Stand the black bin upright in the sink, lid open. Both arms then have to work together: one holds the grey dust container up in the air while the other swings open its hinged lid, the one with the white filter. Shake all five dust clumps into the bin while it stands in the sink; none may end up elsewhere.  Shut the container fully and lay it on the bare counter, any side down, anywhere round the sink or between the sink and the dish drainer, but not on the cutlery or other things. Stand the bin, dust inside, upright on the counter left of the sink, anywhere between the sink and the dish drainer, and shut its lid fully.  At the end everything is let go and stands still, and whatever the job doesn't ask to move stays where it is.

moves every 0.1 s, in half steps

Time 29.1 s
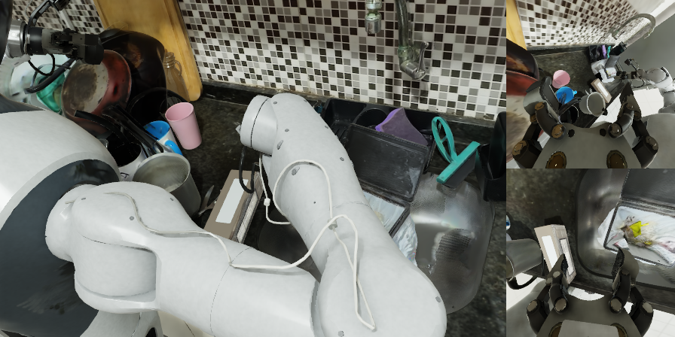C543 R491659401498590544588522458085e511602295 L401604465590541518540443429110e279606419

R458492527497490508511 L535524476491504495495
R444496529493490509511 L548528474487504490495
R431494538495486511507 L557538465485506490500
R454496527497490508500e508538547 L535526476491504495500
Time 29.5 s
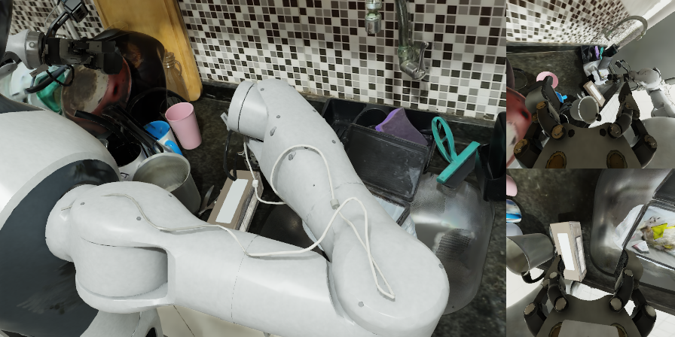C543 R481658406490591540589526464095e514608306 L410608461593536513534435432106e280601423

R457506523495492505505e506542553 L535528476490504497494
R440516527491490507505 L550530474487504490494
R428516531491488507500 L555542464485506492500
R453506522496492503500 L531532478490502497500
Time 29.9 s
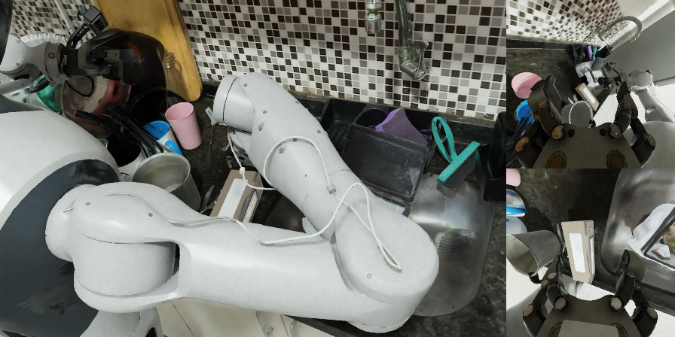C543 R472660410485592535590527466100e515614317 L419612457595530509528428436100e283593428

R457510519494492501505 L531530478490502497495
R455518521492494501505 L541526477489502493495
R449518522492492501500 L539534475488504497500
R458514517494492501500 L530530482490504497500
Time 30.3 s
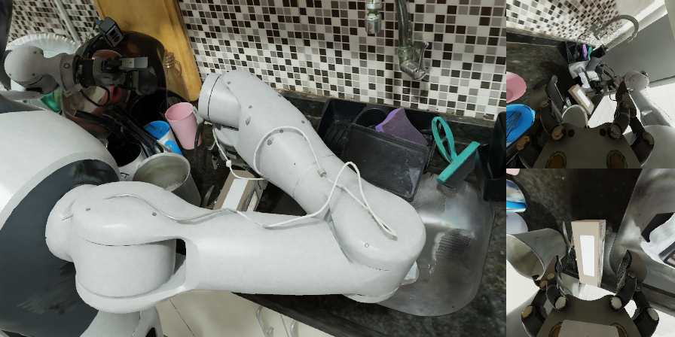C543 R462664414483594529592526470105e515617328 L427617452597525505523422442096e290581436

R470510514496494501500e499490538 L522524489494502497500
R485506506e504484519 L517518490494500499500
L517512490494502497500
L515510492
